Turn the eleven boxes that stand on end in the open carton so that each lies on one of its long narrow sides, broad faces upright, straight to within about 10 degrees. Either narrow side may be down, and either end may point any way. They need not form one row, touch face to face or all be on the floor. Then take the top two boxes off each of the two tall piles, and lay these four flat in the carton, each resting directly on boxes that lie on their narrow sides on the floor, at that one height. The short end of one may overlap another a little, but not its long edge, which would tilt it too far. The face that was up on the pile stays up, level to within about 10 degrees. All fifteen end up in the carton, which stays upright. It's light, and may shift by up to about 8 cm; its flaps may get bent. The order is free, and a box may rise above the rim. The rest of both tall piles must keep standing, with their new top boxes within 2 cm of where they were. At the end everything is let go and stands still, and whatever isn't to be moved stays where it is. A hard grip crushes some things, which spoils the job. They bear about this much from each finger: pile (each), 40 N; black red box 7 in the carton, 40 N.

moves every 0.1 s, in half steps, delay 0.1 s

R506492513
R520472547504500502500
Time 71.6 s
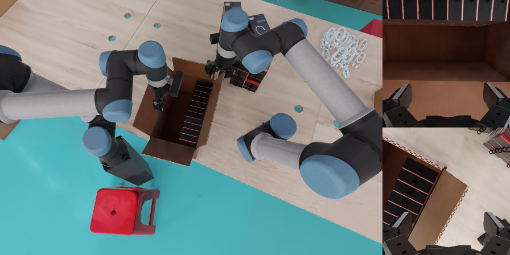C570 R530702384499600502598500522085 L470707357500600500477500403085

R547444592509500506500
R581414638513500508500
R619388673517500507500
R655372685522500507500
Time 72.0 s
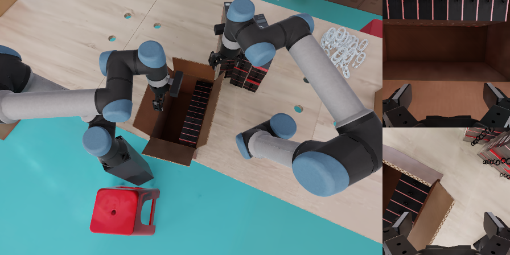C570 R534696393497600505597502522085 L470707357500600500477500403085

R631398643517500503500
R640400629518500502500
R636410605516500499500
R616426583513500498500
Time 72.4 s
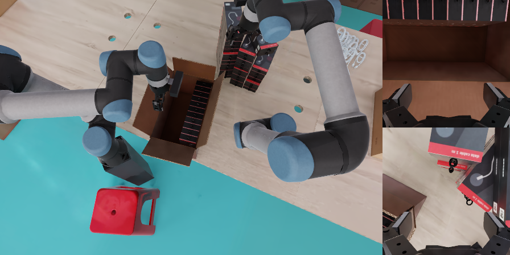C570 R551683413495599513597502523085 L470707357500600500477500403085

R585448556509500499500
R554468533
R530484516
R515494507
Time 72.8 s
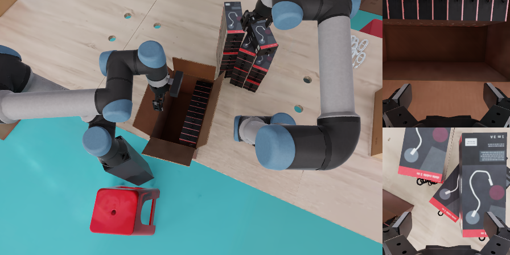C570 R562675421495598518597500523085 L470707357500600500477500403085

R507498503
hold
hold
hold
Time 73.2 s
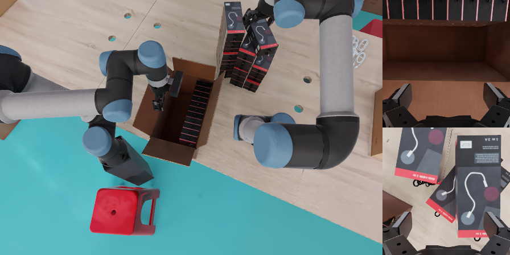C570 R563674422495598518597500523085 L470707357500600500477500403085

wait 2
L534524479
L600578426500504500500
L654634367500506500500
L638624376
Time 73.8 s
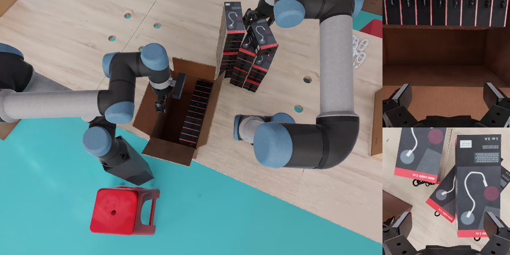C570 R563675422495598518597500523085 L475710354500600500477500403085

L623624371
L577588408
L546560439
L522536465
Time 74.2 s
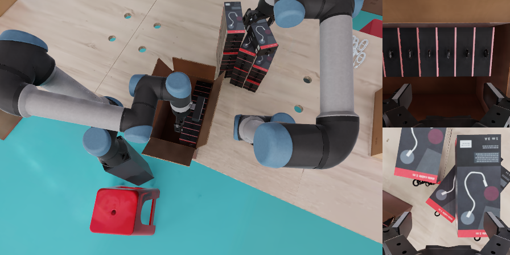C570 R563675422495598518597500523085 L490724339500600500475500403085

L510520483
L503512493
L501508497
L499506498
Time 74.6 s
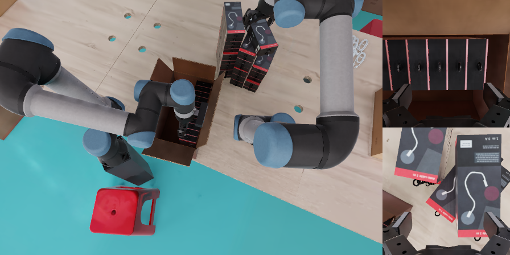C570 R563675422495598518597500523085 L493727336500600500474500403085

L497504499
hold
hold
hold
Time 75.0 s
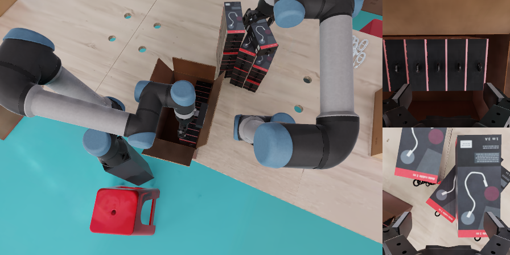C570 R563675422495598518597500523085 L492727336500600500475500403085

hold
hold
L500510500500500500484
L498522501500500500484
L498534501500500500484
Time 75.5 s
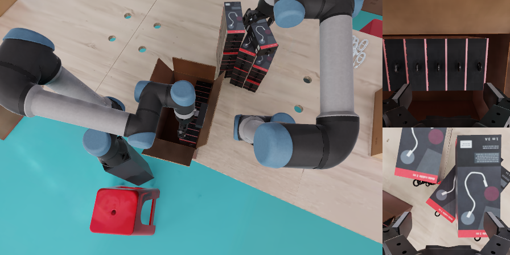C570 R563675422495598518597500523085 L492728336500600500475500403085

L500542500
L500542500500500500493
L500536500
L500530500
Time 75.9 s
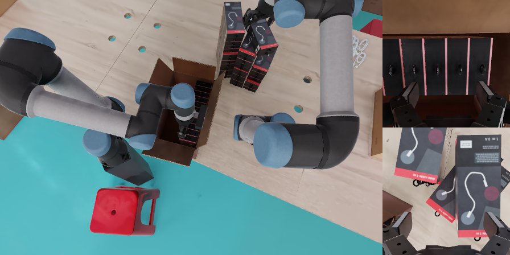C570 R563675422495598518597500523085 L492732336500600500475500403069

L500524500
L500520500
L502520499
L503518501
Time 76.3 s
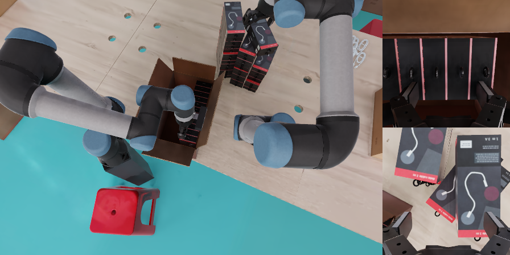C570 R563675422495598518597500523085 L492735336500600500475500403069

L502520499
L500520500
L488516504
L477510506
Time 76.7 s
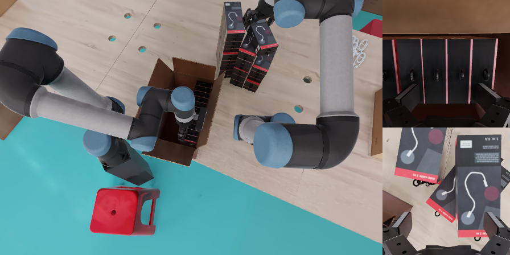C570 R563675422495598518597500523085 L492737336500600500475500403069

L465506509
L459502511
L453500513
L453498513
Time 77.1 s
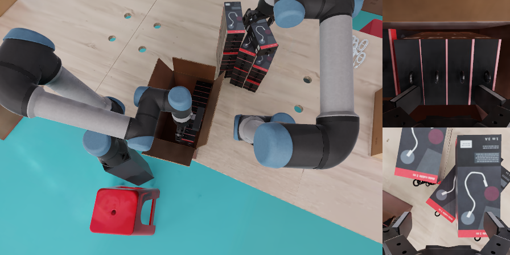C570 R563675422495598518597500523085 L489737337500600500475500403069

L453500513
L451504514501500502500
L451506514502500503500
L450508515502500506500
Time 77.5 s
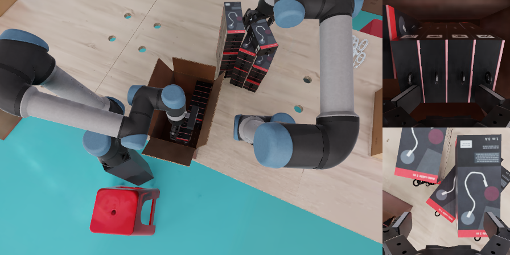C570 R563675422495598518597500523085 L483737338500600500475500403069

L450508515502500506500
L453508516502502506500
L453510516503502508500
L453512516502500510500
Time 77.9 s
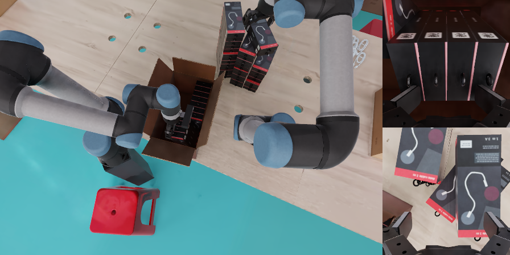C570 R563675422495598518597500523085 L478738340498600500474500403069

L451514514504500512500
L451516514505500514500
L451516514506500515500
L460514513505500514500
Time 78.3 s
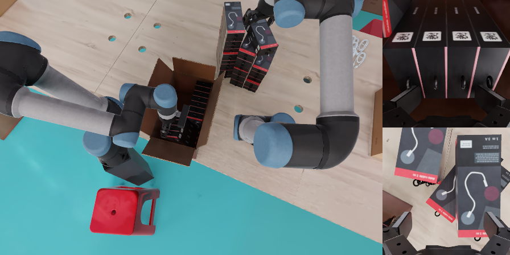C570 R563675422495598518597500523085 L472739341493600501474500403069

L460516513505500514500
L462518512504500517500
L459520511505500518500
L457524512505500518500
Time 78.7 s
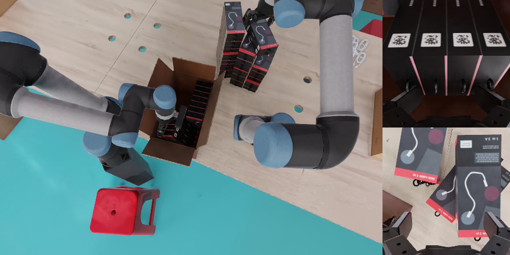C570 R563675422495598518597500523085 L467741343487599503474500403069

L468530510505500518500
L477538509504500517500
L487540506505500514500
L493520505504500509500
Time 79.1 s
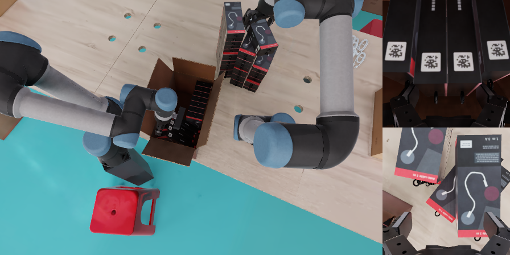C570 R563675422495598518597500523085 L463744344480598505474500403069

L497498502
L501476502
L503462501500500500500
L504454499
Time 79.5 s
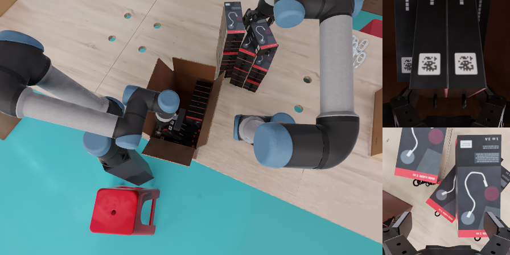C570 R563675422495598518597500523085 L462746344477597506474500403069

L504450499
L504450499499500496500
L504456499501500497463
L506462501499500498463
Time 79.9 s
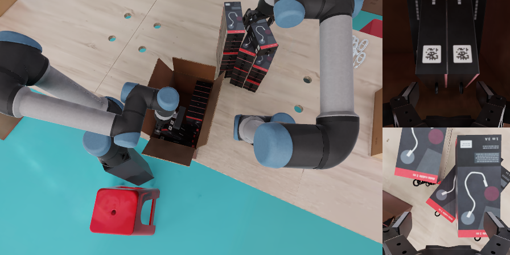C570 R563675422495598518597500523085 L462740344477597506474500403069

L506484501501500502463
L506504501
L504522499501500504473
L504534499502500506487
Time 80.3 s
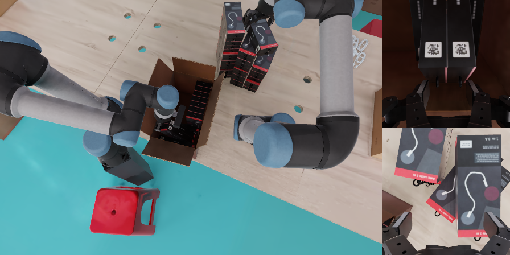C570 R563675422495598518597500523085 L462738344477597506474500403038

L504536499
L504538499502500506500
L504538499
L503538501502500506500
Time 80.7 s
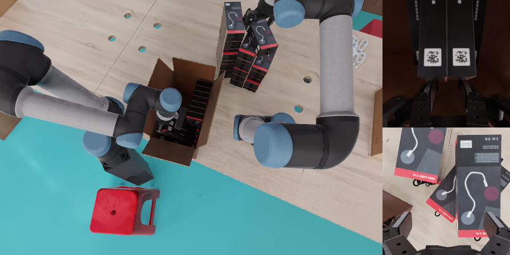C570 R563675422495598518597500523085 L463742344474596506475500403032

L503536501
L503532501
L503530501
L503526501502500503500
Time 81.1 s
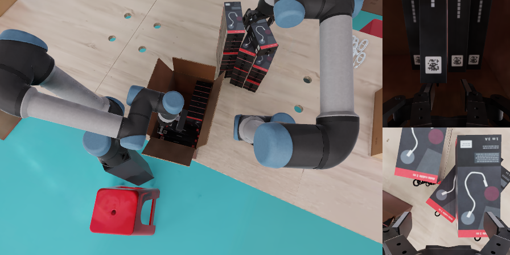C570 R563675422495598518597500523085 L463746344472596507475500403032

L503524501
L507508500501500497530
L513490498499502491530
L517476496498502487530
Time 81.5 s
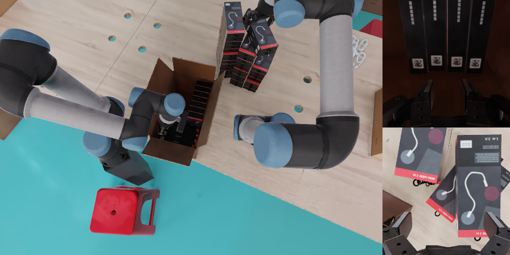C570 R563675422495598518597500523085 L463749344472596507475500403032

L517470496497502485530
L515474497496500488520
L512480499499500491506
L509488499
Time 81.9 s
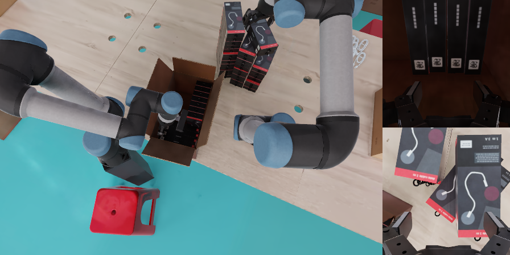C570 R563675422495598518597500523085 L464746343476597506474500403062

L507492500
L507494500
L507494500
L506496501
L504496499
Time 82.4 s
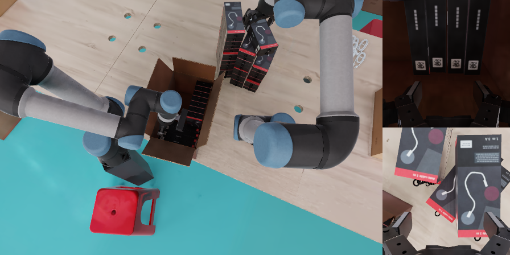C570 R563675422495598518597500523085 L465745343478597506474500403062

hold
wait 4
L519490506498500497500
L568462521494500487500
L633428549489500476500
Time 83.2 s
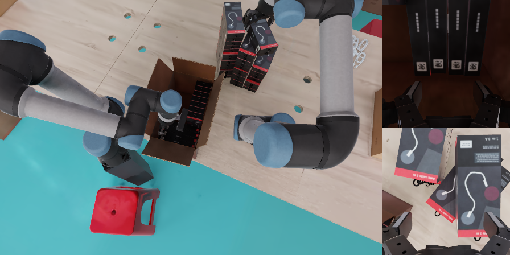C570 R563675422495598518597500523085 L466745343479598506474500403062

L686398583488500465500
L709386609490500461500
L665410595493500469500
L631428584495500475500
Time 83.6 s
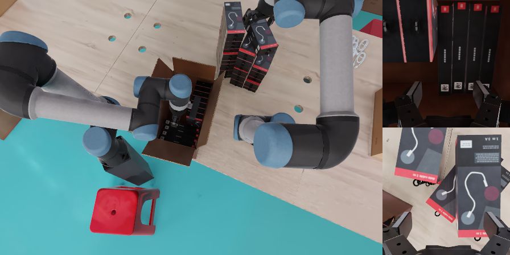C570 R563675422495598518597500523085 L485734351491600502474499403062

L581456558497500485500
L547476536499500491500
L525488522
L512496511
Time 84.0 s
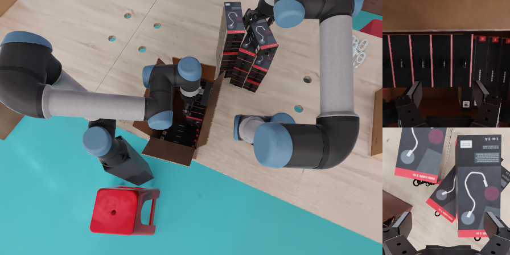C570 R563675422495598518597500523085 L497727359499600500474500403062

L506500505
L502502503
hold
hold
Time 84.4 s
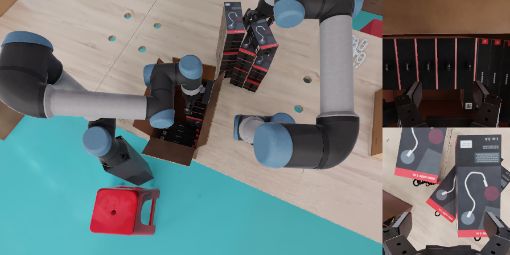C570 R563675422495598518597500523085 L499727360500600500474500403062

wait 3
L499512498
L499524498
L499536498
L499546498
L499544498
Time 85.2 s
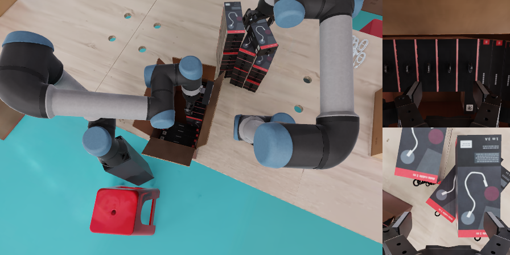C570 R563675422495598518597500523085 L499729360500600500474500403062

L499538498
L497532499
L497526499
L496524498
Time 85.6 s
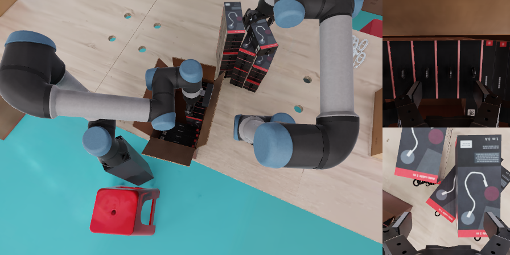C570 R563675422495598518597500523085 L499733360500600500474500403062

L496522498
L496522498
L496522498
L496522498
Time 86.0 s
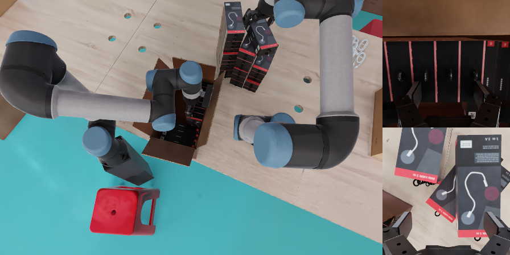C570 R563675422495598518597500523085 L499735360501600500474500403062

L484520501
L472514505
L461510507
L454506510
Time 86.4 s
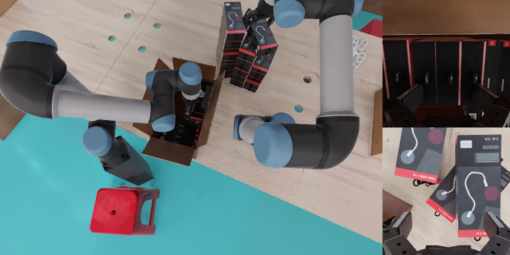C570 R563675422495598518597500523085 L498737360501600500474500403062

L449502511
L449502511
L448504512
L448506512501500504500
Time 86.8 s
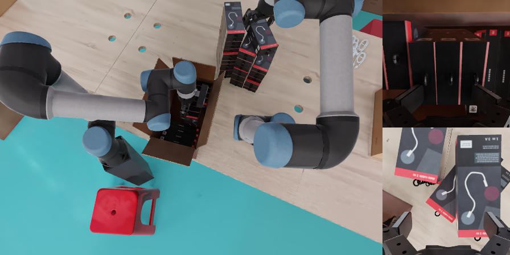C570 R563675422495598518597500523085 L493737362501600500474500403062

L445508511
L445510511500500507500
L443510513500500507500
L446510513501500509500
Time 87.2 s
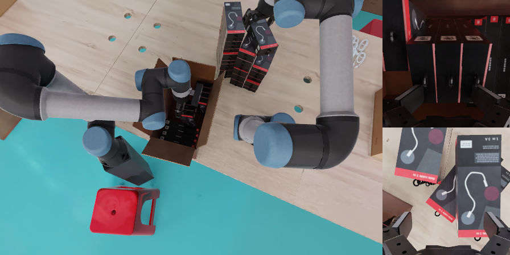C570 R563675422495598518597500523085 L488737363500600500474500403062

L446512513502500510500
L448514512504500512500
L446516513505500514500
L446518513505500514500
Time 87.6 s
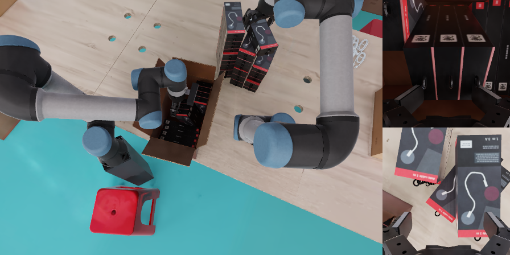C570 R563675422495598518597500523085 L482738364496600501474500403062

L446518513504500517500
L454516510505500514500
L455518509503500515500
L456520511504500517500
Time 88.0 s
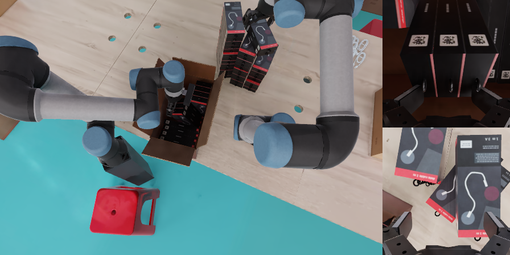C570 R563675422495598518597500523085 L477740366491600503474500403062

L454524510505500518500
L454526510505500521500
L462534509505500518500
L473540507505500518500
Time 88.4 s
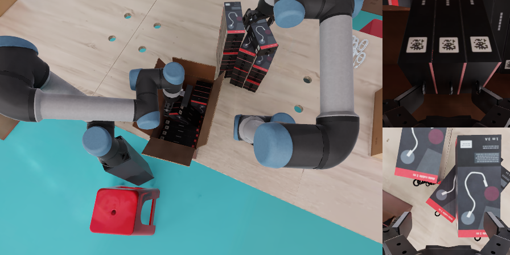C570 R563675422495598518597500523085 L472742367484599504474500403062

L482542503503500515500
L488522501502500510500
L493500500502500506500
L494480499
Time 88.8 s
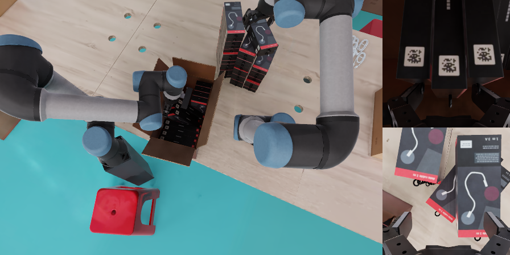C570 R563675422495598518597500523085 L470745368478597506474500403062

L497466499
L499456498
L500452500
L500452500501500497500
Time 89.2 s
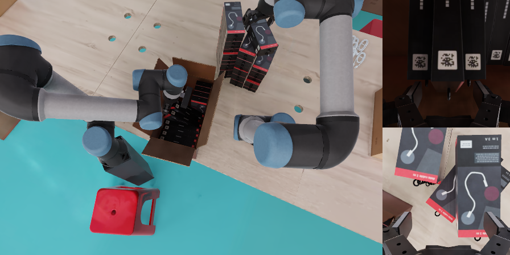C570 R563675422495598518597500523085 L469743368477597506474500403062

L502458499499500498460
L502466499500500500460
L502488499501500502460
L500508500501500504490
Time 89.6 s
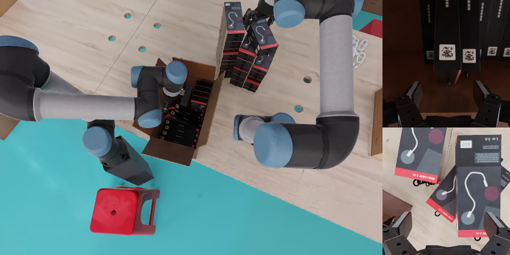C570 R563675422495598518597500523085 L470738368478597506474500403057

L500526500502500506460
L500536500502500506471
L499538498502500506485
L499540498502500506486
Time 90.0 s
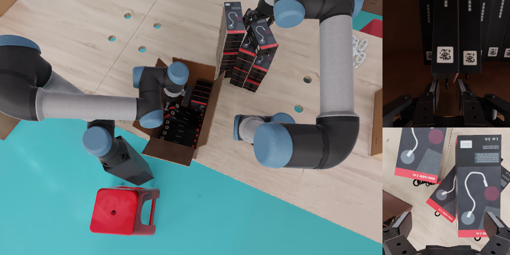C570 R563675422495598518597500523085 L470740368476597506474500403019

L499540498502500506493
L499540498502500506500
L499538498502500506500
L497536499503500505500
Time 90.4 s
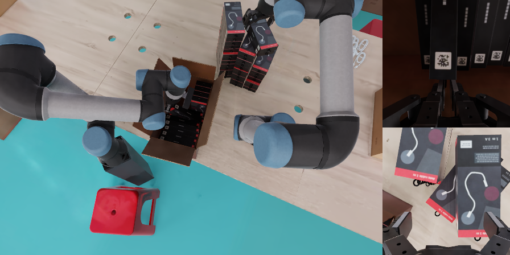C570 R563675422495598518597500523085 L470744368474596506474499403008

L497532499
L497530499503500505500
L497526499
L503510498500500500540
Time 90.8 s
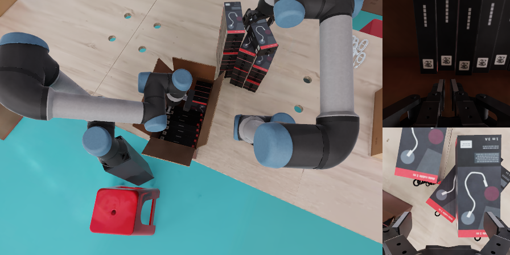C570 R563675422495598518597500523085 L470748368472596507475500403008

L508492497498500494540
L511478495496500488540
L511472495495500486540
L509476496496500488540
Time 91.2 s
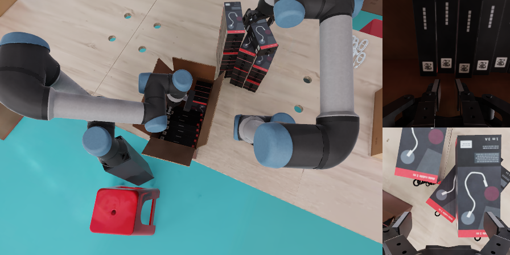C570 R563675422495598518597500523085 L471748367474596507475500403025

L506482498499500491533
L504488499499500496519
L503492501501500497517
L502494499501500497511
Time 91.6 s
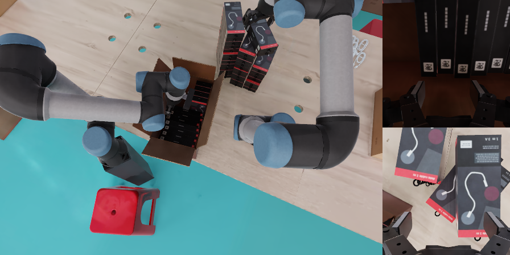C570 R563675422495598518597500523085 L472746367478597506475500403058

L502496499
hold
hold
hold
